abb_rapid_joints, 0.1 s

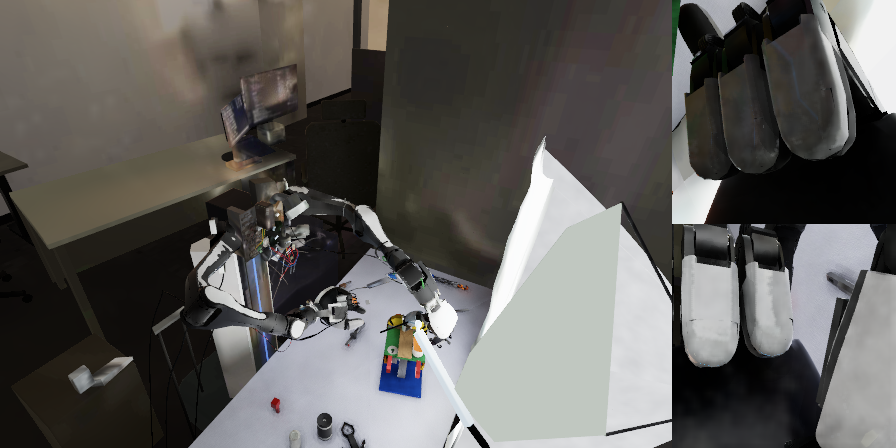R joints -41 -58 42 -45 36 -137, 380 -9 199, 83 27 -49, 31 -95 0, 28, tips 33 101 75, 35 48 79, 22 77 10, 38 76 -3, 52 74 -17. L joints 0 -110 122 -152 -64 -152, 550 48 168, -37 -32 -87, 87 21 -45, 65, tips 29 -114 77, 31 -23 80, 21 -71 12, 36 -70 -1, 51 -70 -13. Camera 782 -809 1092, -45 72 -53, 85 53 0
T_ROB_R: MoveAbsJ [-41.0,-58.2,42.4,-45.5,36.3,-137.5], vmax, fine, tool0;
T_ROB_R: g_MoveTo 27.8;
T_ROB_R: Set_thumb [33.3,101.3,75.0];
T_ROB_R: Set_index [35.4,47.5,79.2];
T_ROB_R: Set_middle [22.3,77.3,9.7];
T_ROB_R: Set_ring [38.2,75.7,-3.1];
T_ROB_R: Set_little [51.8,74.1,-17.4];
T_ROB_L: MoveAbsJ [0.4,-110.1,122.3,-151.6,-64.4,-151.8], vmax, fine, tool0;
T_ROB_L: g_MoveTo 64.9;
T_ROB_L: Set_thumb [29.3,-114.1,77.4];
T_ROB_L: Set_index [31.1,-23.1,80.1];
T_ROB_L: Set_middle [21.2,-70.9,11.7];
T_ROB_L: Set_ring [35.5,-69.9,-0.7];
T_ROB_L: Set_little [51.1,-69.6,-12.6];

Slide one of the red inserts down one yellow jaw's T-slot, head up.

T_ROB_R: g_MoveTo 33.5;
T_ROB_R: Set_thumb [33.4,100.5,74.9];
T_ROB_R: Set_index [35.4,48.4,78.9];
T_ROB_L: MoveAbsJ [0.7,-109.3,120.2,-150.7,-65.4,-152.9], vmax, fine, tool0;
T_ROB_L: g_MoveTo 70.4;
T_ROB_L: Set_thumb [29.3,-113.8,77.4];
T_ROB_L: Set_index [31.2,-23.5,80.0];
T_ROB_L: Set_ring [35.5,-69.9,-0.6];
